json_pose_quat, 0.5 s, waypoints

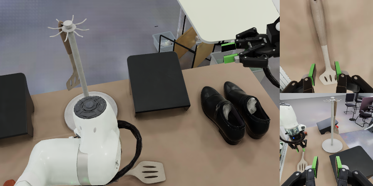R 472 -262 374, 26 92 -31, 96 -27 0, 42. L 343 90 80, 2 -9 -100, 99 -14 4, 44. Camera -10 93 857, 63 -14 -76, -22 -97 0
{"right": {"position": [0.472, -0.262, 0.374], "rotation": [0.357, -0.645, -0.488, -0.468], "gripper": 0.042}, "left": {"position": [0.343, 0.090, 0.080], "rotation": [0.042, 0.754, 0.655, -0.020], "gripper": 0.044}}

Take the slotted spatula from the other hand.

{"right": {"position": [0.473, -0.262, 0.374], "rotation": [0.357, -0.645, -0.488, -0.467], "gripper": 0.041}, "left": {"position": [0.341, 0.075, 0.049], "rotation": [0.018, 0.739, 0.673, -0.022]}}
